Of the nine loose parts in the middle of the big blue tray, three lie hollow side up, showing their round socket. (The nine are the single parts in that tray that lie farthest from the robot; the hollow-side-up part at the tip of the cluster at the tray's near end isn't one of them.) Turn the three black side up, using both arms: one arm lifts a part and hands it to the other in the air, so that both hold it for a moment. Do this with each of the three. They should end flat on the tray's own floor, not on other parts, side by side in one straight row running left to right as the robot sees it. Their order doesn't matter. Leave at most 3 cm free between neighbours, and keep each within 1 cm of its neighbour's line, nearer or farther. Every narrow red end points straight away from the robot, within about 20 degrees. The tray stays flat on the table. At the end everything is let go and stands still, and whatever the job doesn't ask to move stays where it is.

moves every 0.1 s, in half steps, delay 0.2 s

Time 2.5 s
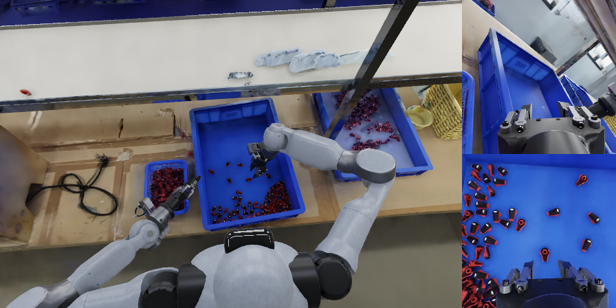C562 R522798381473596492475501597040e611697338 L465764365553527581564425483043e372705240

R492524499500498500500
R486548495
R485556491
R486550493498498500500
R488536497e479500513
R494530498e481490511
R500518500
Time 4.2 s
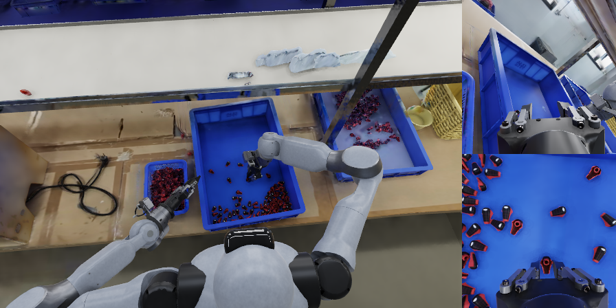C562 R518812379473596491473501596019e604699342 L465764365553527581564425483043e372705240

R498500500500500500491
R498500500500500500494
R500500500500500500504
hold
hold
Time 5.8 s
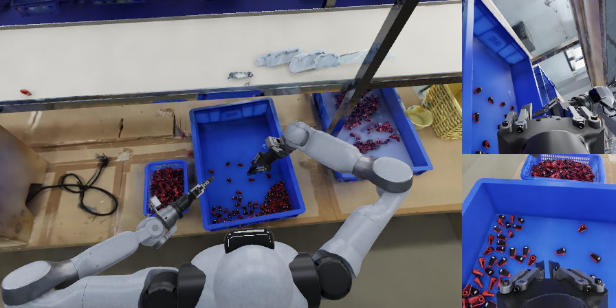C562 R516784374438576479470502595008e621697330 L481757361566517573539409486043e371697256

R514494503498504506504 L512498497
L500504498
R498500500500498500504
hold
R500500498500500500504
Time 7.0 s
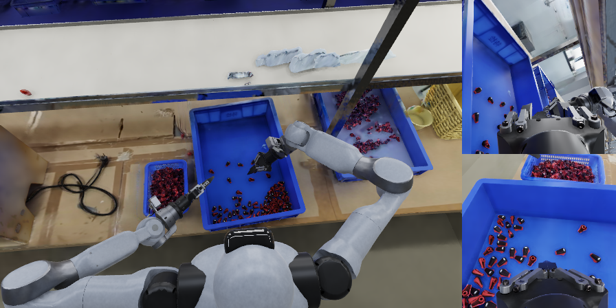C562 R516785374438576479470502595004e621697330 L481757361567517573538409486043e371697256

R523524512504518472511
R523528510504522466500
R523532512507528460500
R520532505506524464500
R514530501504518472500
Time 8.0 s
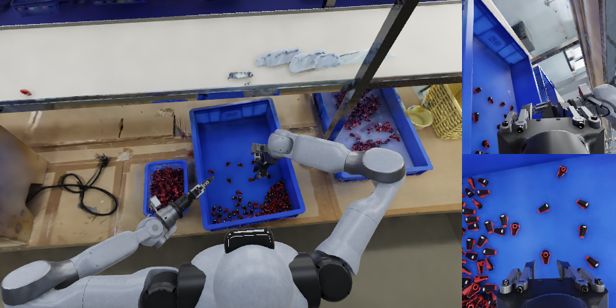C562 R524798379471596499501501600036e613689335 L481757361567517573538409486043e371697256

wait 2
R494522500
R488546501
R486554497e468504522
R488550499e464494524
R496536502
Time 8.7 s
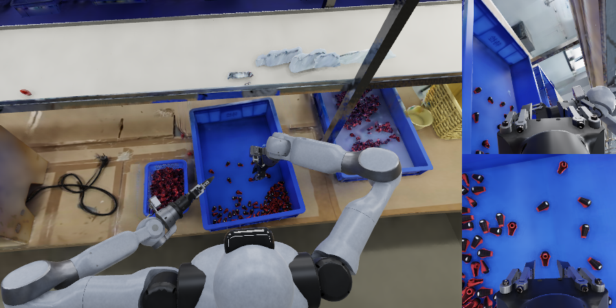C562 R522804379471596499501501600036e611691337 L481757361567517573538409486043e371697256

R496528502
R496520500e477488512
R496514500e475478512
R504504504500498498494
R502502504500500500494
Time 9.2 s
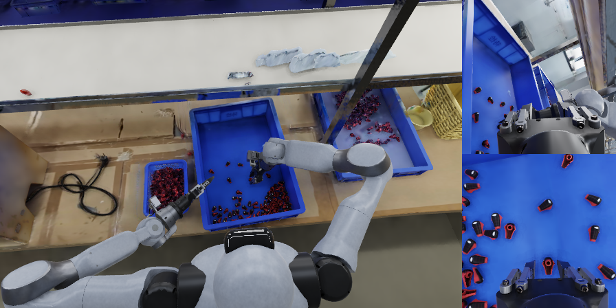C562 R520812379471596499502501600036e605690340 L481757361567517573538409486043e371697256

R500500502500500500488
R500500502500500500488e480472507
R500500500500500500488e480474507
R506500504502500498488
R502502500500500500488
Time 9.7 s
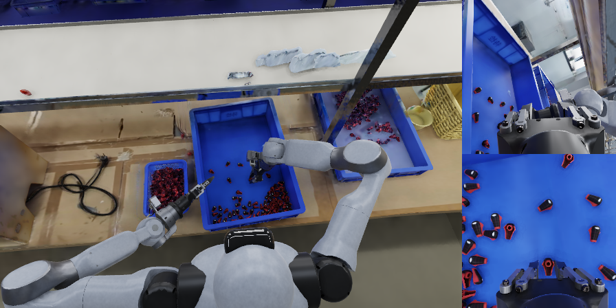C562 R520812379471596499501502600024e603686341 L481757361567517573538409486043e371697256

R498500498500500500490
R498500498500500500491
R500500500500500500494
R498500500500500500494
R500500500500500500504
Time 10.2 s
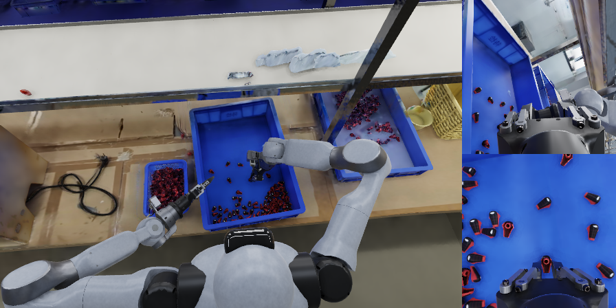C562 R521812379472596499501501600017e602685341 L481757361567517573538409486043e371697256

hold
hold
R500488500 L504500500
R502476500 L508498503498504498500
R500450494499502508500 L518496501496510496500
R499430490501502514500e532452468 L518494507494514494500
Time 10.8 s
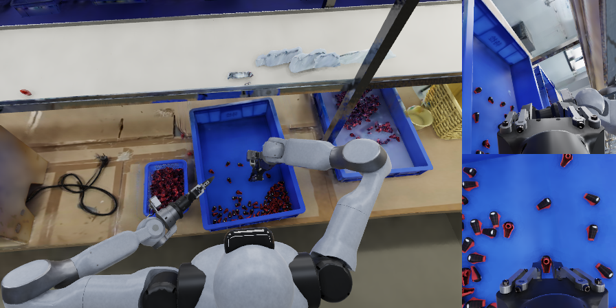C562 R521811379472596499501501600017e603684340 L482757361567517572538408487043e371696257

R493414487504504532500e566460446 L522494507493520491500
R491408481505504544500 L523492510493522489500
R498418476503508550500 L525494510491526487500
R486422473504506554500 L525496510489528487500
R484426473504506554500 L521496511489528487500
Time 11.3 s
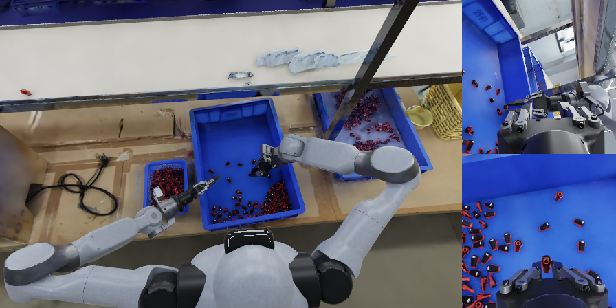C562 R519791377447585503505499600017e618679328 L489755360580515558527404487043e372690269

R484430471502506554500 L521496511489530485500
R482430471502506556500 L523498514489530487500
R484430471504506554500 L523498514489528487500
R482428469504506552500 L525496512491526487500
R480426469502506552500 L525500512491524489500
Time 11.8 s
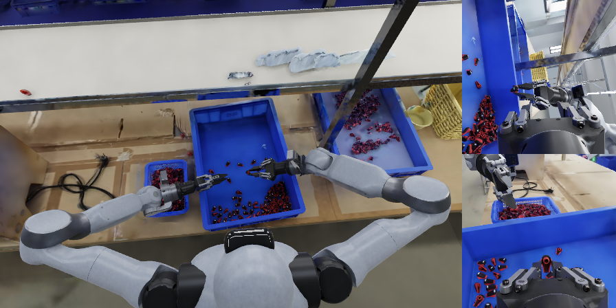C562 R515771371413547511511498599017e636689310 L497753360595508531510401493043e378685289

R480436471501506542500 L525500512493518491500
R482444473502504532500e512526477 L523500512494514494500
R485456479503502520500e509518483 L518500507498508496500
R493472485501502512500 L513500509
R496484494 L506500504
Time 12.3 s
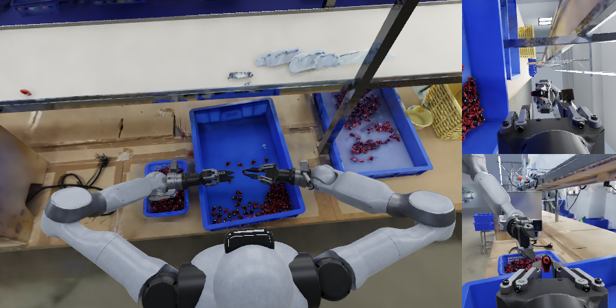C562 R510754364402511516516500599017e641696302 L504752361599501513500400500043e386686304

R498496498 L502498504
L500498504
L500498504
L500498504
hold
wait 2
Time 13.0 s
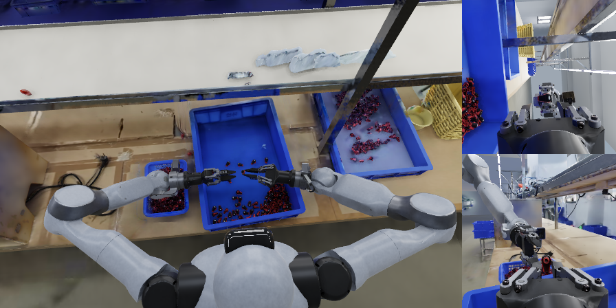C562 R509751363402507517517501599017e642697301 L505752362599500512500400500043e387687306

hold
L516500503
L532500504
L538498501
L536498498
L528500498
L522500498
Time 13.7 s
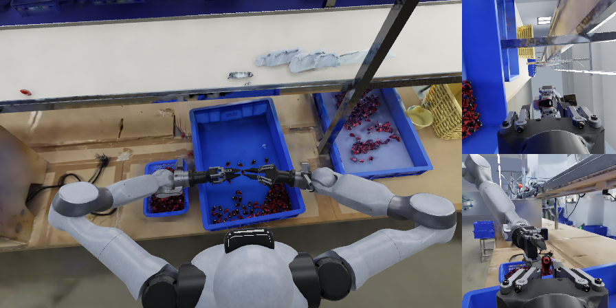C562 R509751363402507517517501599017e642697301 L510752363599500513500400499043e389687309

L514502499
L510500497
L504502498498500500494
L502500498498500500494
L500500496498500500488
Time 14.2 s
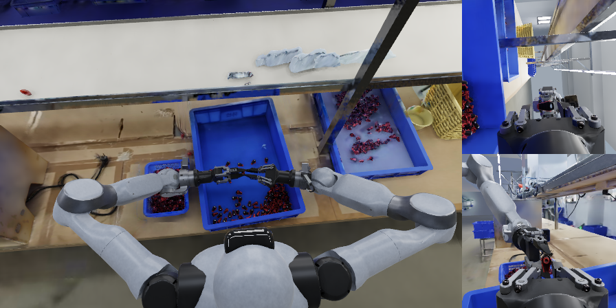C562 R509751363402507517517501599017e642697301 L514752364599500513500400499042e391687311

L500500496500502500488
L500500496500502500488
L500500500500500500488
L500500500500500500488
L500500500500500500488
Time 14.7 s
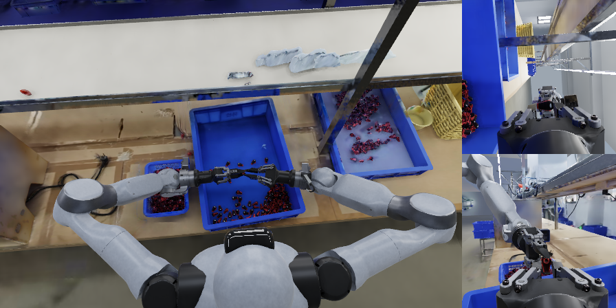C562 R509751363402507517517501599017e642697301 L515752363599500512500400500026e391687312

L500502498500500500494
R500500500500500500522 L500502500500500500494
R500500500500500500522 L500500500500500500494
R504500498496500500516 L486502499500500500504
R508500499494500500505 L472506498
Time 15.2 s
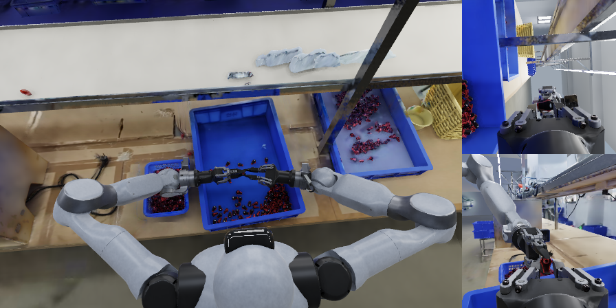C562 R509751363402507517517501599027e642697301 L515752363599500512500400500026e391687311

R512500499488498501500 L459524507513510511500
R512500499480498503500 L455542511524520524500
R514502503472500504500 L464550526532524530500
R514502501464500506500 L476554528538528533500
R514504499455500507506 L486552529540530535500e555464548
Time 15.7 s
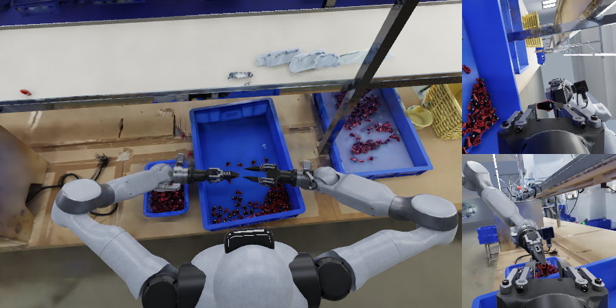C562 R511750362401507515516511598036e642697300 L508757363600508504508401491026e390687311

R516502499449500507506 L492546530540530535500e561456548
R516504501447500506505 L494548524540532537500
R516502503445500508500 L497548522540532535500
R516504501443500508500 L500544522540532535500
R514506499445500508500 L500542522538532535500
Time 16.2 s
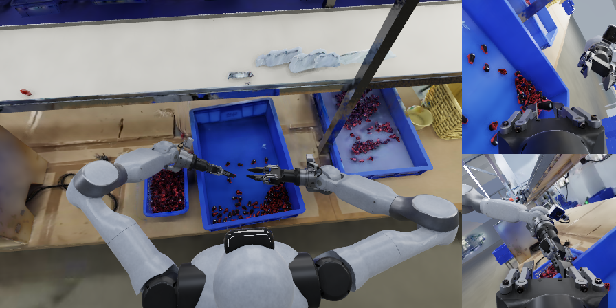C562 R514750362401506512513557581041e642697300 L504774368588544484530420448026e404678322

R514506499445498508500 L503542520538532535500
R514506501443498508500 L503544518540532535500
R516506503447500508500 L507544515540532535500
R516506501449500509500e500506500 L507548513538532535500
R514508501453500507500 L509552511536534535500
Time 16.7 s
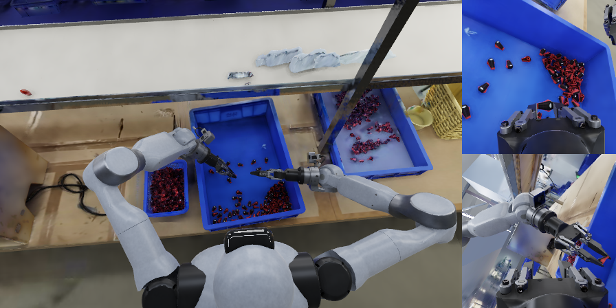C562 R518750362400502509506591541041e642697301 L504786374563576484531457415026e419669329

R514506503462500505500 L509556511536534537500
R512506503470500504500 L509558509532530532500e543508519
R510508503476500502500 L510560505526524526500e525528520
R508506501484500501500 L512550499513512511500
R506506500490500499500e493486512 L513536491502506504500
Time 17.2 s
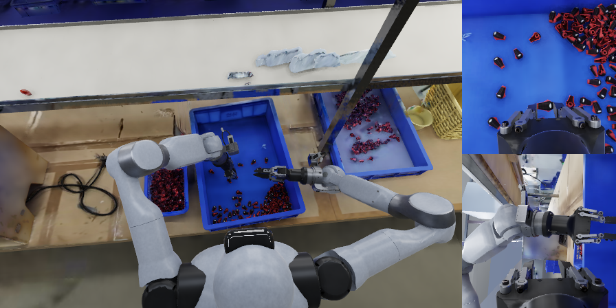C562 R521750363400499508500600508041e642698301 L505799379534594498513493401026e434664333

R504504502e493482514 L502532500
L498534502e481542509
L496530500e474542506
L502522498
L504512502
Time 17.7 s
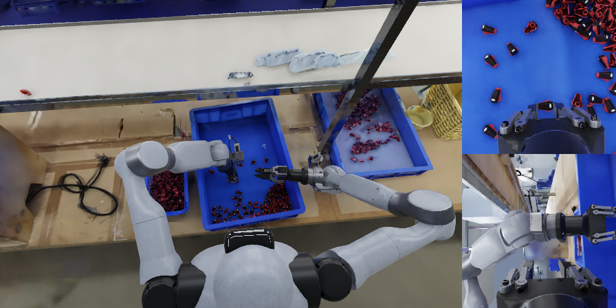C562 R521751363400499508499600499041e641696303 L506810379528596501507499400026e436672337

Re491482513 L500508502
Re491480517 L500504502502500500514e488512499
L500502500502500500512e486512499
L502502496498500498509
hold
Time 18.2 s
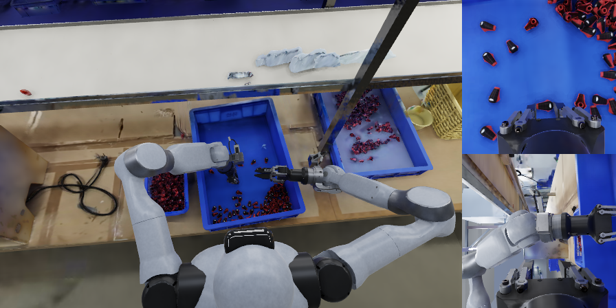C562 R521751363400499508499600499041e640693304 L506813379529596502508500400032e433677337

hold
hold
hold
hold
hold
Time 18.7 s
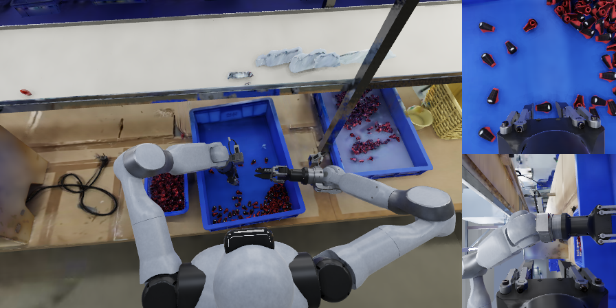C562 R522751363400499508499600499041e640693304 L507813379529596501508499400038e433677337

hold
L496488502
L492476501
L479460511503510510494
L467452514503522518494
L458454521504532526495
